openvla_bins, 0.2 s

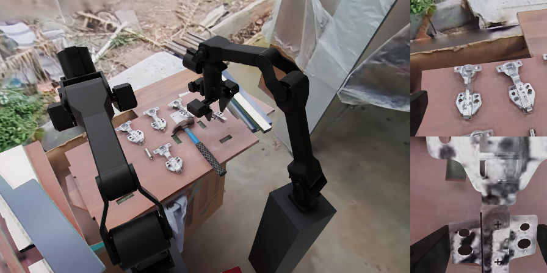R 33 -76 919, 7 68 73, 73 -53 43, 53. L -278 -71 689, -33 -2 94, 89 -34 30, 86. Camera 725, 0 -68 -73

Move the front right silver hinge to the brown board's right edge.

129 121 138 128 128 128 36 128 128 128 128 128 128 255
